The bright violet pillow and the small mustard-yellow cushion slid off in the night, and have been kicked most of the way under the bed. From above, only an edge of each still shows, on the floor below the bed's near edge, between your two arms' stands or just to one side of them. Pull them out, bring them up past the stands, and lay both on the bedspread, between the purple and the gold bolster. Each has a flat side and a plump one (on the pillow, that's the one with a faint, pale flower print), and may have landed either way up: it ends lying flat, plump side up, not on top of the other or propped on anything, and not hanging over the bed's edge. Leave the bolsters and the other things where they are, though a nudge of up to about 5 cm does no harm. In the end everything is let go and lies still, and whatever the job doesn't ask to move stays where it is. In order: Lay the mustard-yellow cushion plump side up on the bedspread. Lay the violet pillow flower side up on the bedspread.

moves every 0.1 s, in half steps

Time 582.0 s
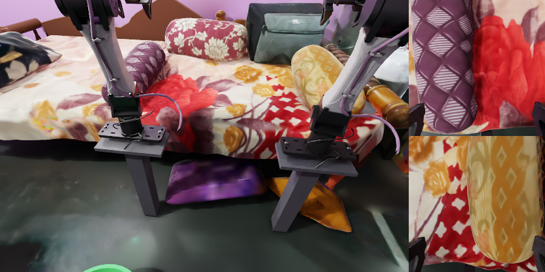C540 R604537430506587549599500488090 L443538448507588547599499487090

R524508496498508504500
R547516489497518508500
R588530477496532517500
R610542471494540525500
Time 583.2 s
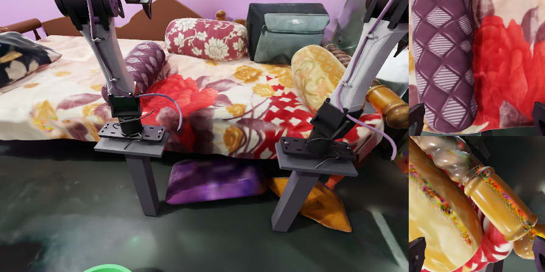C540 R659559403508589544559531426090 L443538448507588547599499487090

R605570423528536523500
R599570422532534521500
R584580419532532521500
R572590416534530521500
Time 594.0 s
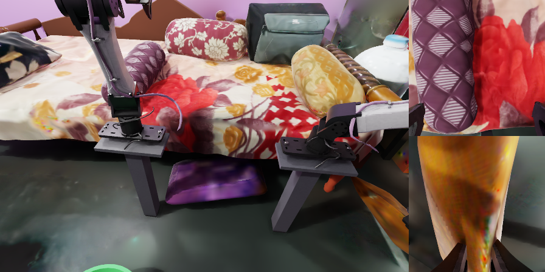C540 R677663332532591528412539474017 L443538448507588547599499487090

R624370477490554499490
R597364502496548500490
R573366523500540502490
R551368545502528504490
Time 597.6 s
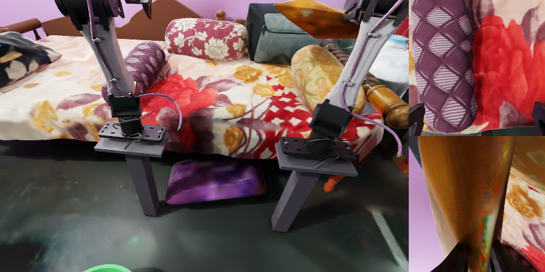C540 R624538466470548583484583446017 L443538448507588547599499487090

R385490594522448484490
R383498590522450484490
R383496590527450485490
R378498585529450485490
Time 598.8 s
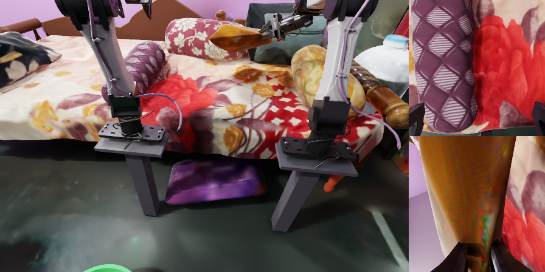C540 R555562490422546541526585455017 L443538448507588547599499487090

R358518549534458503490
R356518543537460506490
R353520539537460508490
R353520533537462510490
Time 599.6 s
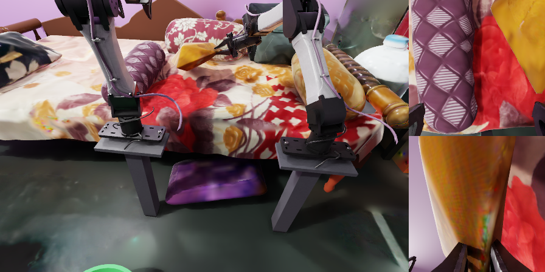C540 R509580492409539513535591477017 L443538448507588547599499487090

R426492520534480515490
R460480522529488513490
R480470524527494511490
R493468529525496510490
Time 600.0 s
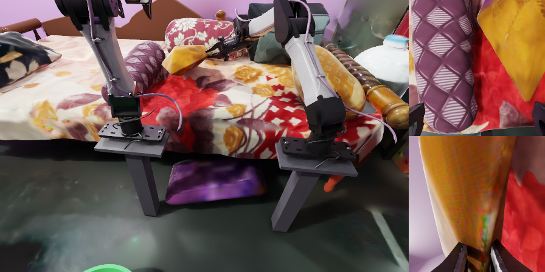C540 R501582491407536509534592482017 L443538448507588547599499487090

R497468530525498510490
R497470528523498508490
R497474526521498508490
R498478522519498506490
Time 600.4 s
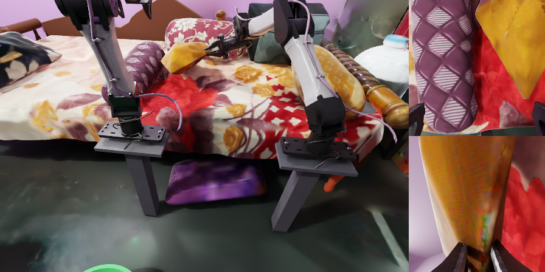C540 R500580493406534510533594487017 L443538448507588547599499487090

R502484518515500505490
R503492512508500503490
R503498508
hold
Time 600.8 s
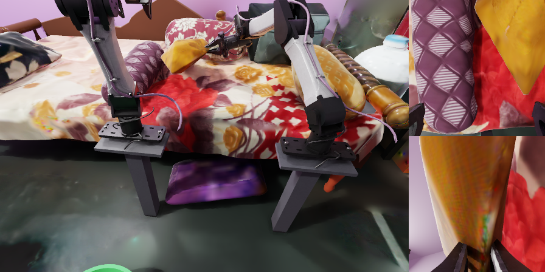C540 R501578495406531511531595492017 L443538448507588547599499487090

hold
hold
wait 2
R491516513500498500490
R485532526502496502490
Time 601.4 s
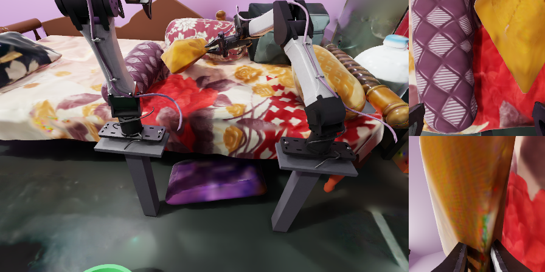C540 R500578496405530511530595494017 L443538448507588547599499487090

R485558526502494504490
R489582515496494502490
R494590503494496501490
R496584500
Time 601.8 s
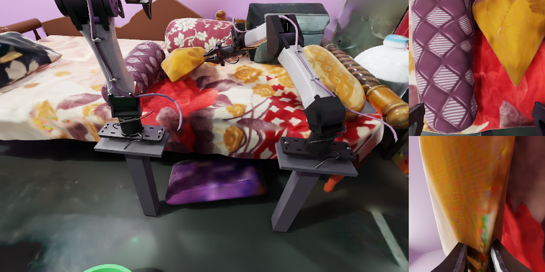C540 R499592499405530509529595493017 L443538448507588547599499487090

R498562498
R498550498
R500536496
R499532492
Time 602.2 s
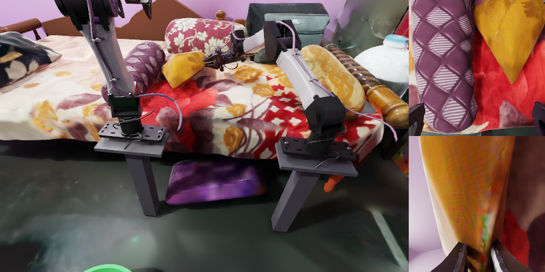C540 R498596500405528510528596496017 L443538448507588547599499487090

R501528490
R501526490
R501526490494500497490
R501526490494500497490
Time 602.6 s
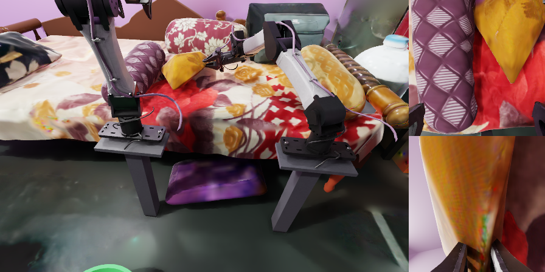C540 R498597500404528510528596498017 L443538448507588547599499487090

R501524490494500497490
R501522492494500497490
R501520494492502497490
R504518496492502497490
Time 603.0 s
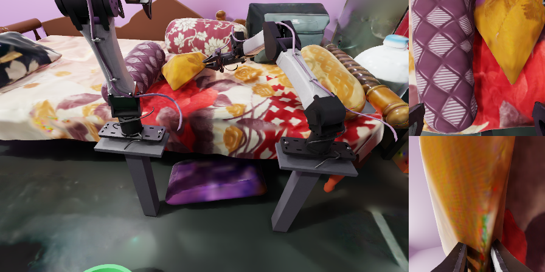C540 R498597499404527509527596498017 L443538448507588547599499487090

R504518498492502497490
R504516498491504495490
R502516498491504495490
R502516498493504495490
R504516500494504497490
R504514500494504497490
R504514500494504497490
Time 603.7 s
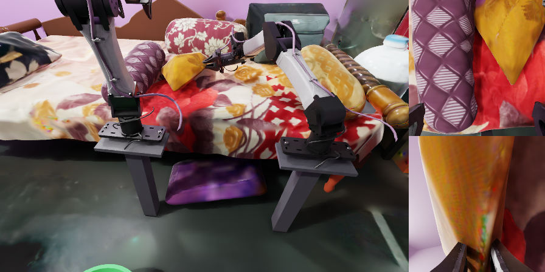C540 R498598499404527508527596499018 L443538448507588547599499487090

R502512500494504497490
R504512500493504495490
R504510502494504497490
R502508500494502497490
R502508500494502497490
R502508500496502496490
R502508500496502496490
R502508500496502496490
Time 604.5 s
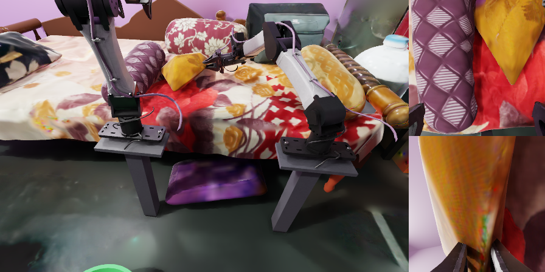C540 R498598499404527508527596498017 L443538448507588547599499487090

R502508500
R502508502
R502508500
R502508502
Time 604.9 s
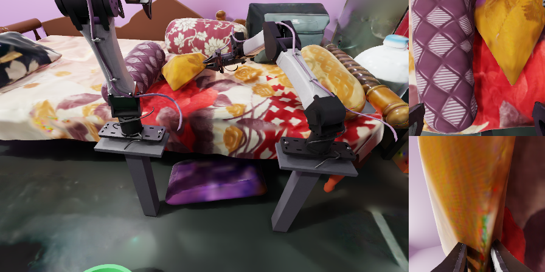C540 R498598499404527508527596498017 L443538448507588547599499487090

R502496502498502498540 L522514496494504505500
R500486502498502498540 L541528492489510509500
R498478502502500502540 L574554478480516520500
R491448511521494512535 L589574469475518529500
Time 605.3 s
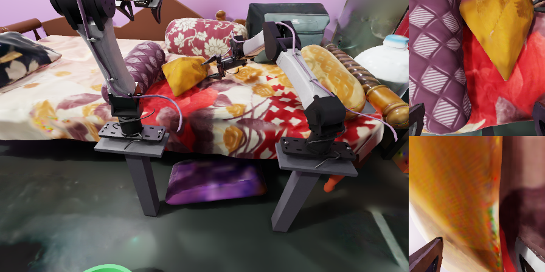C540 R500604497407536508534592482068 L453542446508590542597503476090

R487436515530492517529 L596588458474518537500
R487446513527492513513 L592592454476516543500
R511458509523492512500 L587594447483516546500
R535456509525492512500 L586596441487516550500
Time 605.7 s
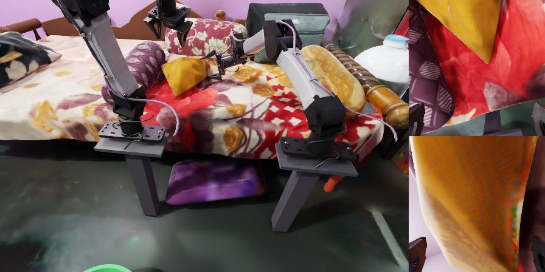C540 R500602497406534508533593484088 L474556437497596529588516456090

R561454506525494510500 L582596433495518551500
R583450504523496510500 L581596429501518550500
R597432500524500502500 L575598422507520550500
R598412494528502495500 L570596419513522547500
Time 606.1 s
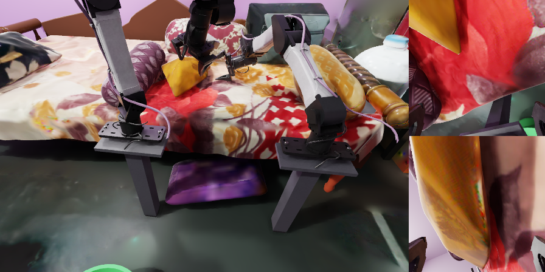C540 R514602495408538509535591479088 L491573423479594528571534438090

R605386481533504485500 L561596411519524544500
R608358475540506476500 L557594406524526542500
R614342470547506469500 L548594401528528537500
R619342468549504465500 L544594399531530533500
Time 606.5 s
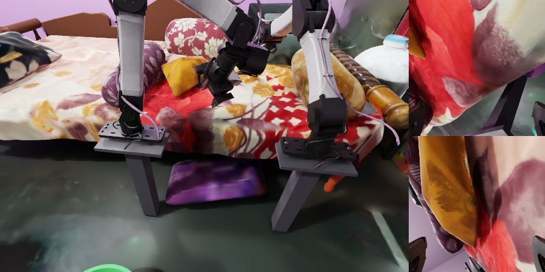C540 R533590487417553515549584476088 L504589404468586541547552428090

R623360461546504461500 L532596400535530529500
R622382455542504460500 L528600403537532524500
R621396446538504458500 L523606409538532520500
R619396446538502458500 L526612415540534514500
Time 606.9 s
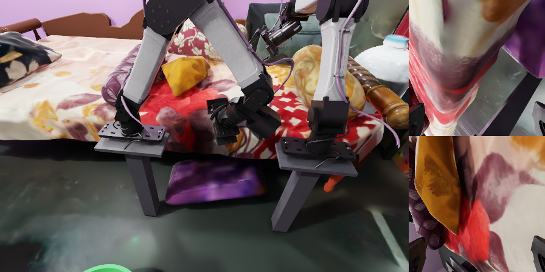C540 R554577475432570523566572478088 L509608385467574559522567429090

R619394444538502456500 L521622428539534508500
R619392444540502456500 L518630438539534506500
R617396440538502454500 L509640455536534502500
R616400438536502454500 L509644467534536501500
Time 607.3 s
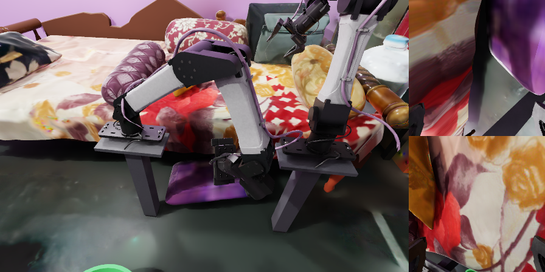C540 R574565461452582530580555477088 L512633372478563575505577437090

R614406436535502452500 L500648478532538499500
R614410432533504450500 L498650484530540495500
R611412428533504448500 L493652489529540493500
R609412429533506448500 L489652493527542491500
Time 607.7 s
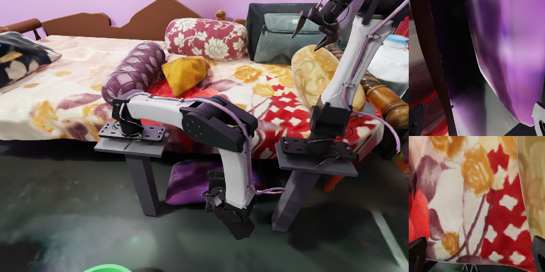C540 R592555444475590535590535474088 L511660367495554584495584445090

R607412427533508446500 L486640497525542487500
R607412425531510445500 L482626504523540488500
R600416432529510445500 L485592508519534488500
R592420436527510445500 L489568511517526490500
